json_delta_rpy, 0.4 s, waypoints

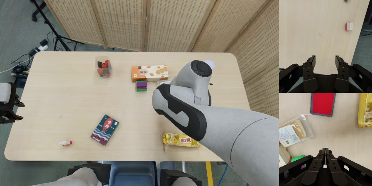R 413 -123 154, -1 17 -99, -99 14 4, 1. L 279 495 266, 0 1 -100, -97 -25 0, 45. Camera 161 -7 872, 37 2 -93, 9 -100 1

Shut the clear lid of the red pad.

{"right": {"position": {"x": 60.8, "y": -143.3, "z": -21.8}, "rotation": {"roll": -9.3, "pitch": -0.3, "yaw": -6.0}, "grip": 0.00}, "left": {"position": {"x": -0.1, "y": 0.1, "z": 0.2}, "rotation": {"roll": 0.0, "pitch": 0.1, "yaw": 0.0}}}
